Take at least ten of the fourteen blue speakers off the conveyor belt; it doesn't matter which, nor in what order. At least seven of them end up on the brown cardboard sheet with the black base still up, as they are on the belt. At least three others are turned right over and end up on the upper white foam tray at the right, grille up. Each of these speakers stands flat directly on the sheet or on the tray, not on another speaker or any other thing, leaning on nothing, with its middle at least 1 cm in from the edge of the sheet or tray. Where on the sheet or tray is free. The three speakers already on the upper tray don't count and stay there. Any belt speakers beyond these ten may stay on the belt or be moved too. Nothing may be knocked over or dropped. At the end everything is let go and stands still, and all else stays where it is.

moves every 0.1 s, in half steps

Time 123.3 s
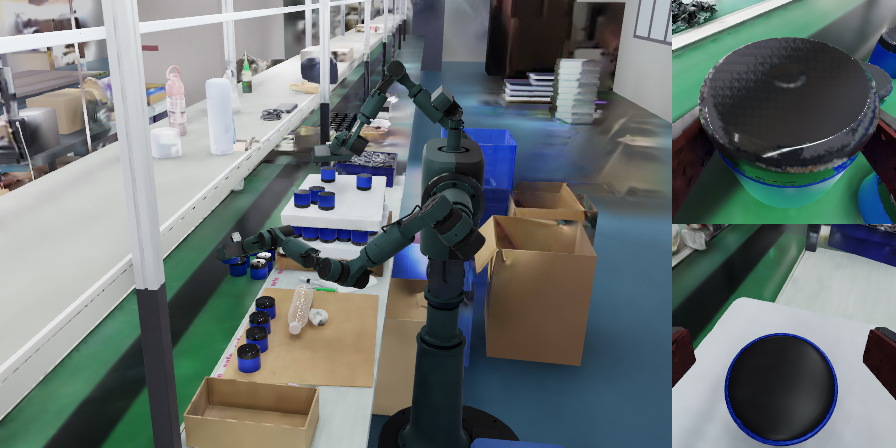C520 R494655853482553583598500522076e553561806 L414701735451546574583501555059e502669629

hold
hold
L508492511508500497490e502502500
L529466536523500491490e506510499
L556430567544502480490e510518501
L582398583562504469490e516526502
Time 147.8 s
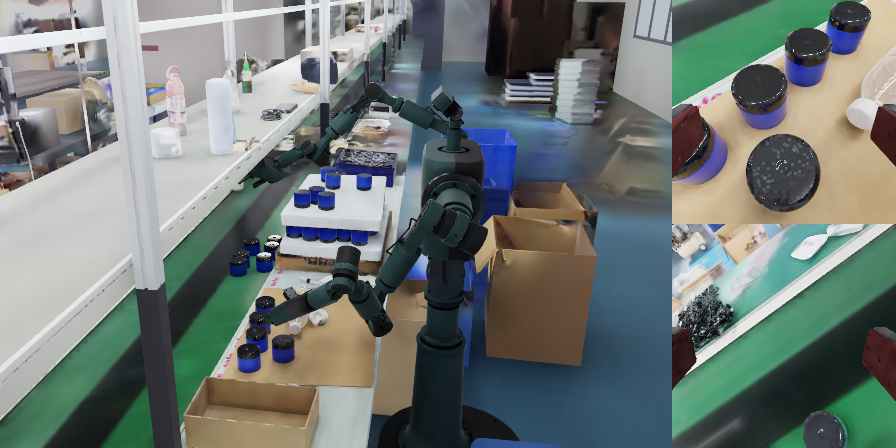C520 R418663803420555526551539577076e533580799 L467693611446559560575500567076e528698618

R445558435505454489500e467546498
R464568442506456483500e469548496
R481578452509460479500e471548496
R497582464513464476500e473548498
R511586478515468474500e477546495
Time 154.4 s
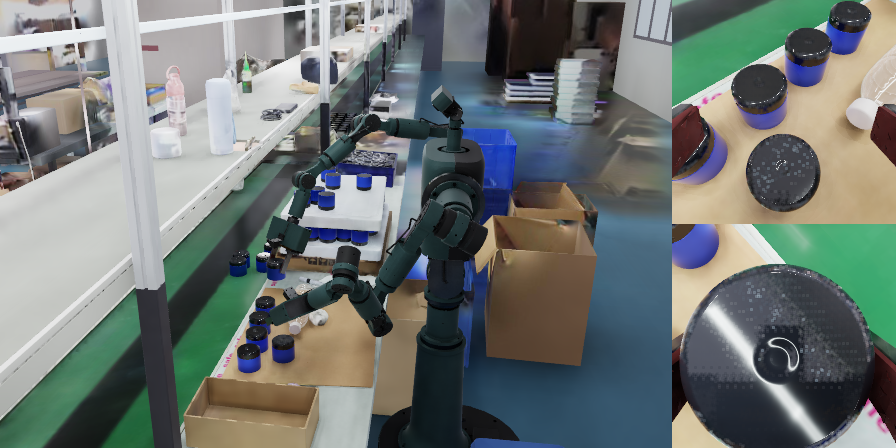C520 R455701700465588468434501575059e528599764 L467693611446559560575500567076e528698618

R500528500
R500528500
R500520500
R500520500
R500524500
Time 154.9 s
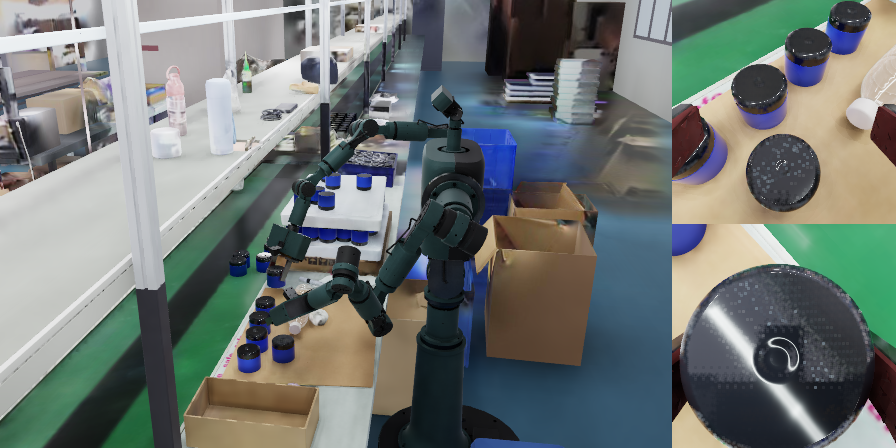C520 R455707700465588468434501575059e526604764 L467693611446559560575500567076e528698618

R502528500
R502528500
R500528500
R500520500
R502512500
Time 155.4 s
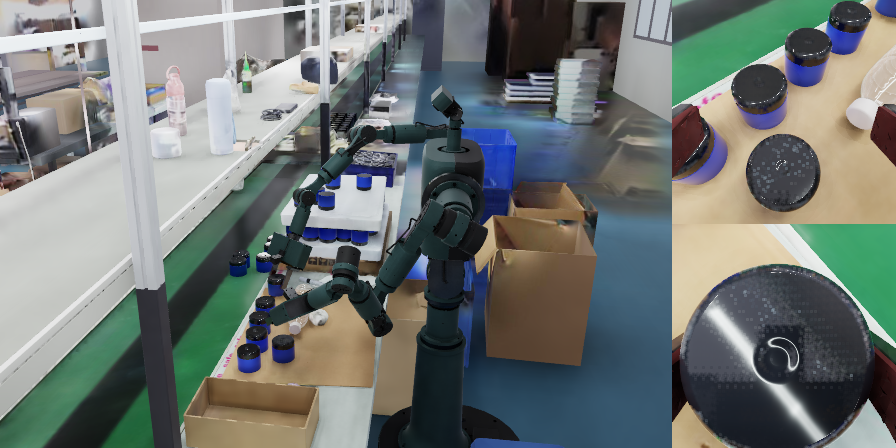C520 R455714700466588468434501575059e525608763 L467693611446559560575500567076e528698618

R500508500
R500506500500500500518
R500502500500500500518
R500500500500500502509
hold
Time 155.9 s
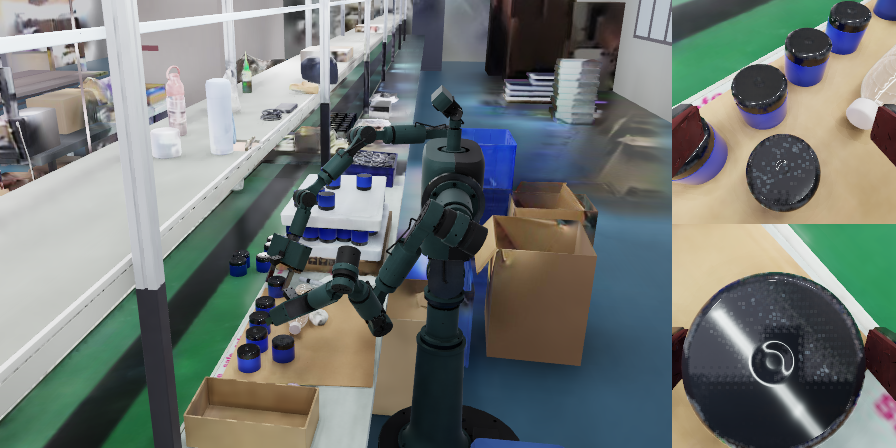C520 R455714700465588468434500575076e525608763 L467693611446559560575500567076e528698618

hold
hold
R498488500
R498476500
R500472500
R500472500
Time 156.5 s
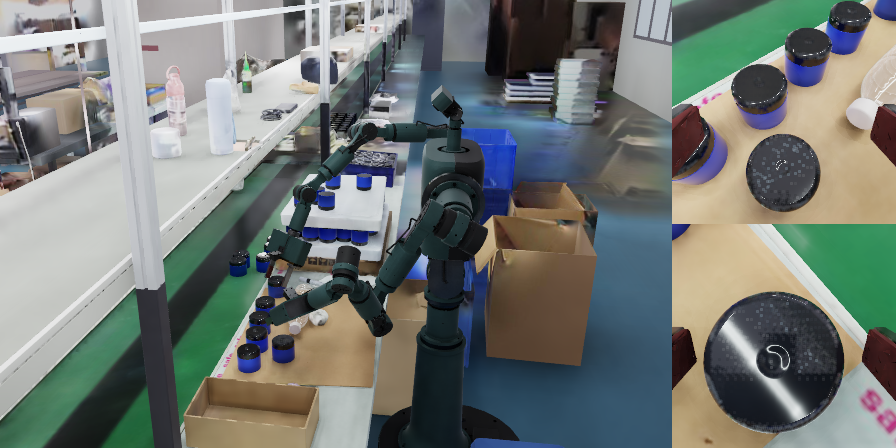C520 R454710700464588469433499574076e526605763 L467693611446559560575500567076e528698618

R500472500
R500472500
R500472500
R500478500
R500492500
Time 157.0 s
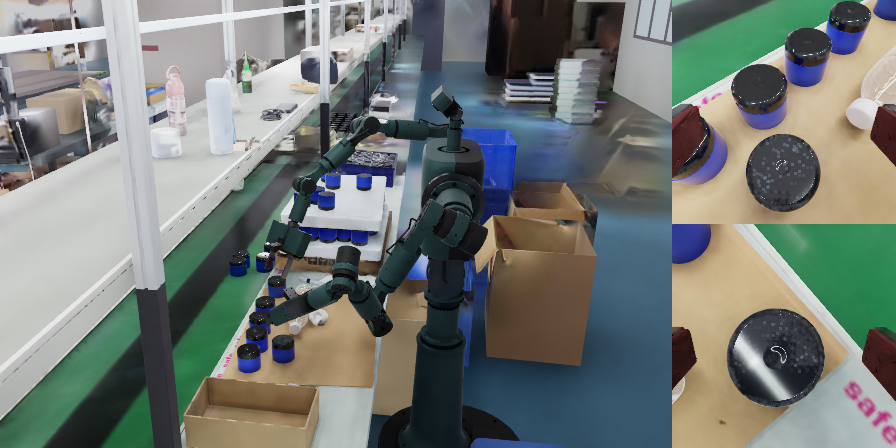C520 R454703700464588469433499574076e527601765 L467693611446559560575500567076e528698618

hold
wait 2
R482494513e490506514
R433482556496498499500e469524555
R378478628492500501500e450546604
R351490708492506503500e448564636
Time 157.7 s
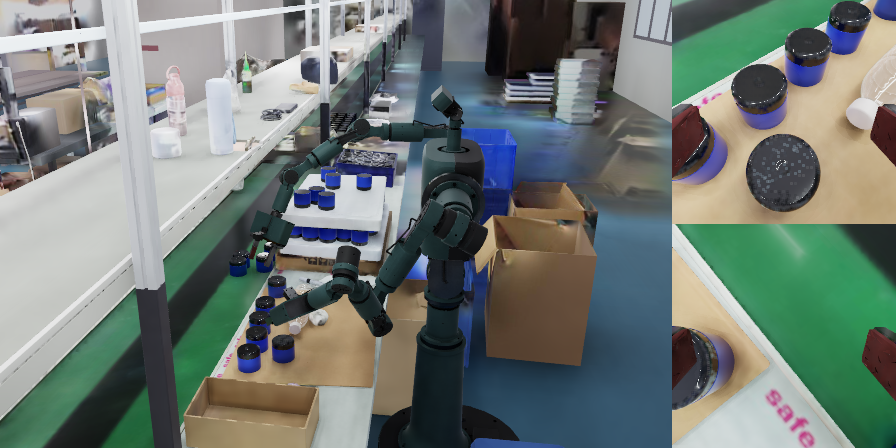C520 R436699719464586465432502574076e521607778 L467693611446559560575500567076e528698618

R363510763498510502500e461574643
R403526764504514501500e479566622
R451526685504512499500e493544580
R486512573e498518531
R497502510
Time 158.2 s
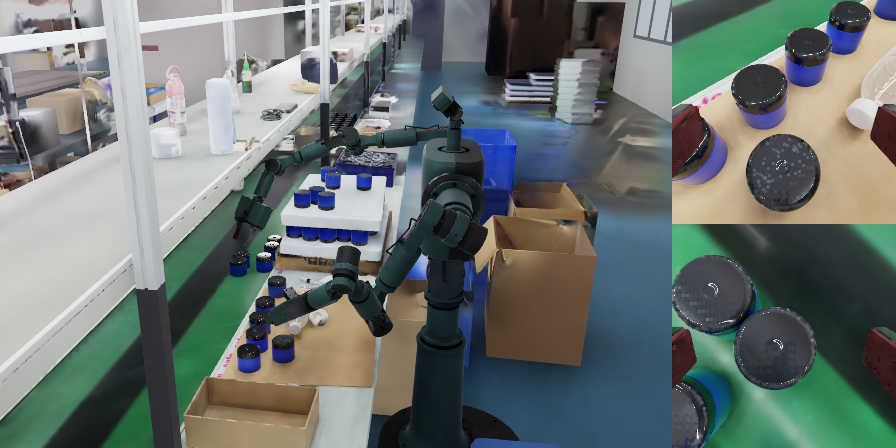C520 R418703765461587470438500579076e516620801 L467693611446559560575500567076e528698618

hold
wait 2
R502512498500498502500
R501524496500494502500
R501528494500494500500
R501528496500496498500
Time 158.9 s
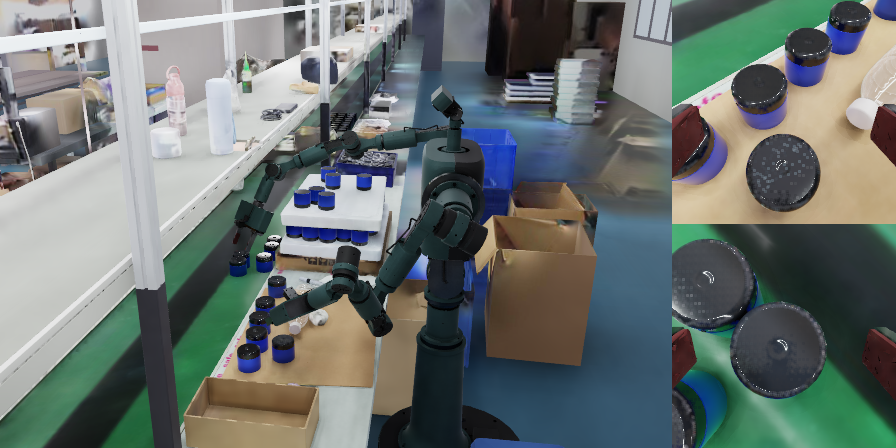C520 R418708764462587468435499576076e515623801 L467693611446559560575500567076e528698618

R501520496
R500520498
R500526498
R502530500
R500528500
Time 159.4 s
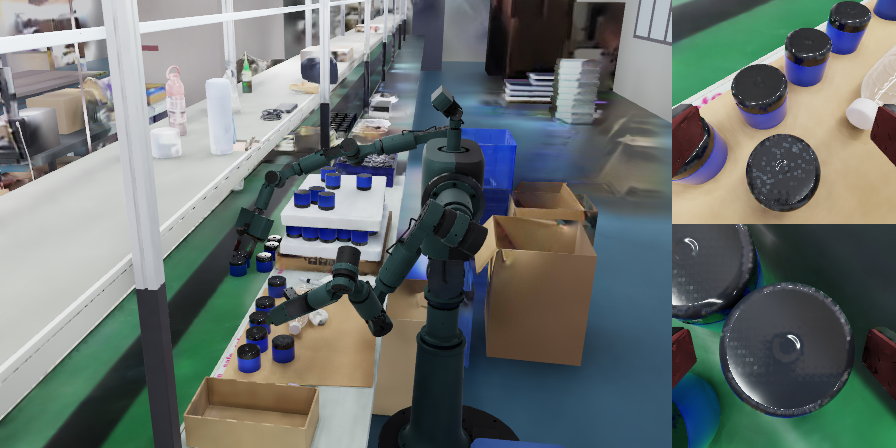C520 R419715763463587468435500576076e515629799 L467693611446559560575500567076e528698618

R500528500
R502520498
R500512500
R500510500
R500504500500498500468
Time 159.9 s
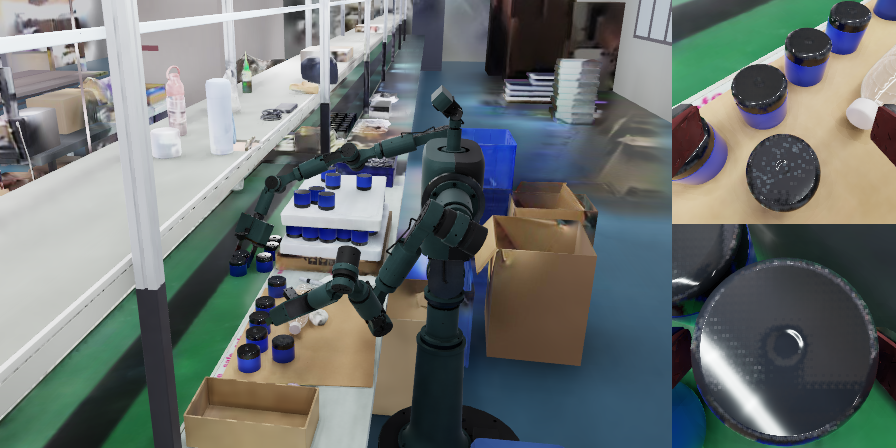C520 R419719763463587468435500576068e515633798 L467693611446559560575500567076e528698618

R500500500500498500468
R498500500500500502483
R500500498500500500486
R502500500500500500486
R500500500500500500486
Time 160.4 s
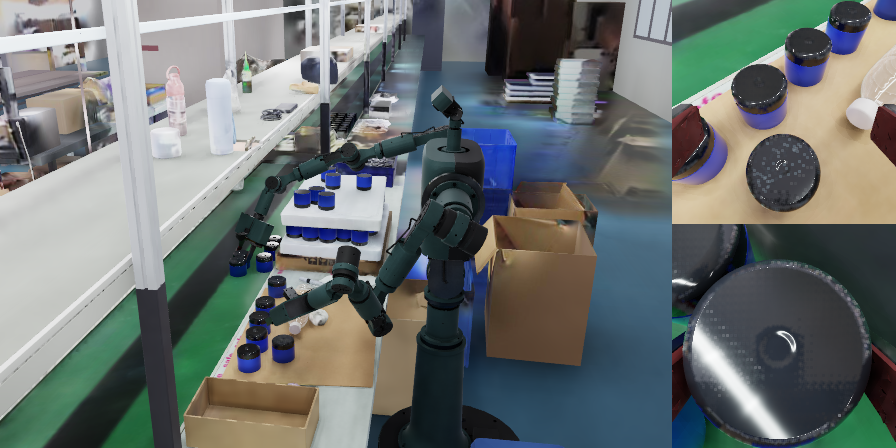C520 R418719763462587468434499575059e515632798 L467693611446559560575500567076e528698618

R500488500
R500476500
R498472500
R498472500
R500472500
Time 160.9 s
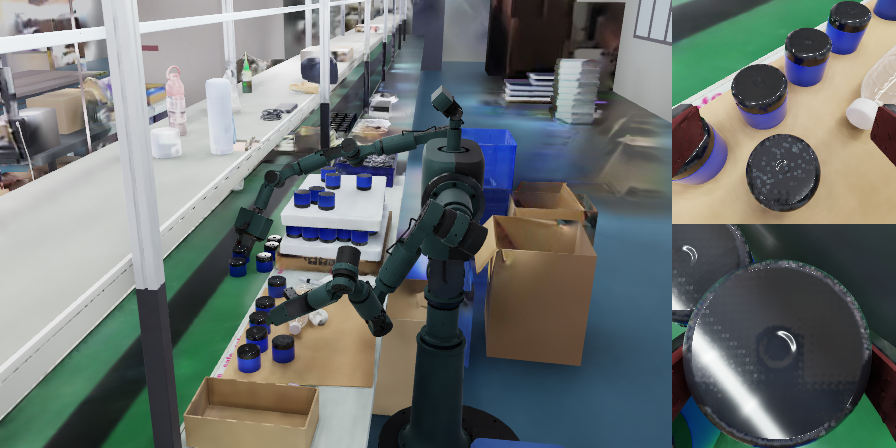C520 R418712762462587467434500575059e515628799 L467693611446559560575500567076e528698618

R500474500
R500474500
R500472500
R500472500
R500472500
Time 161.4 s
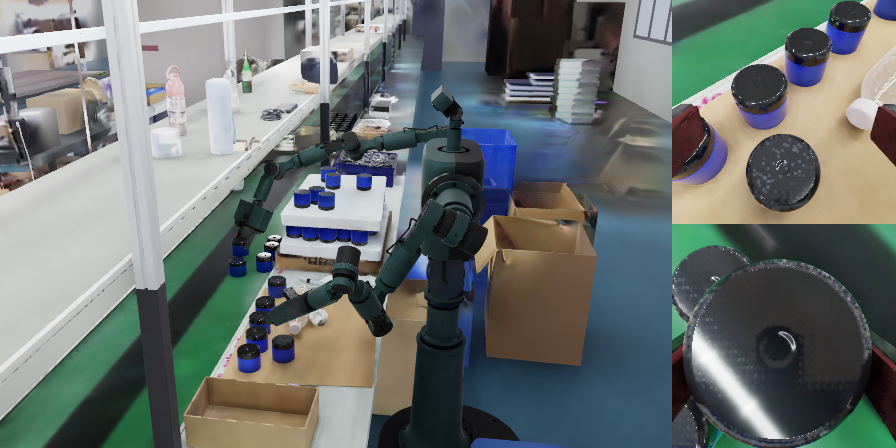C520 R418705762462587467434500575059e515623800 L467693611446559560575500567076e528698618

R500470500
R500474500
R500486500
hold
hold
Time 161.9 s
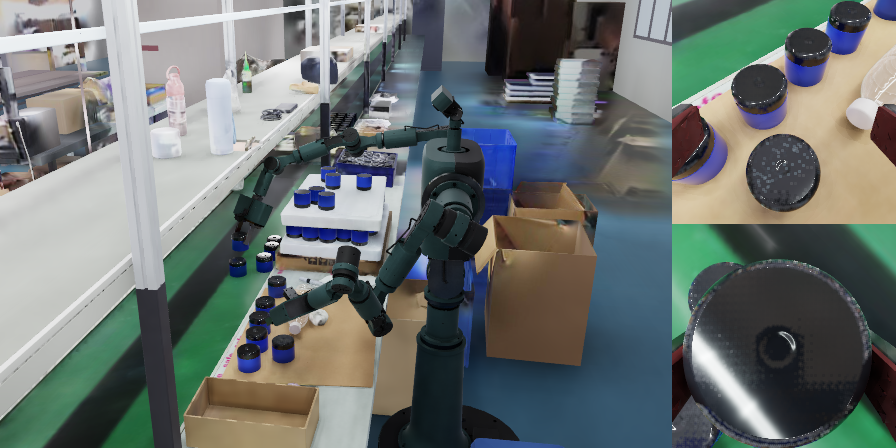C520 R418701762462587467434500575059e516619799 L467693611446559560575500567076e528698618

hold
R507498477500496500490e501494494
R528490411498482500490e501482476
R562480334496464503490e504468453
R604472272494448503490e509456432
R648470243496438503490e516452415
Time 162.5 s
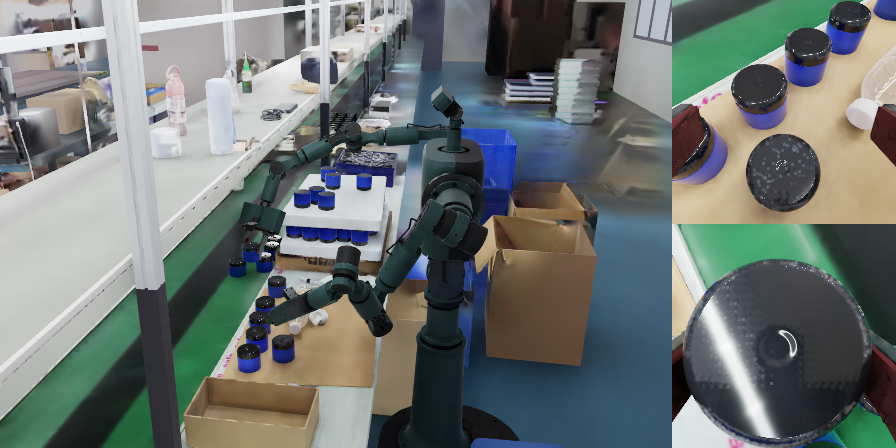C520 R437697724474586455414501551059e518612789 L467693611446559560575500567076e528698618

R694474239496430503490e525448406
R731484260500428502490e535448400
R747494302502432502490e541452403
R746506351504436501490e544458413
R720514401506446499490e542468427
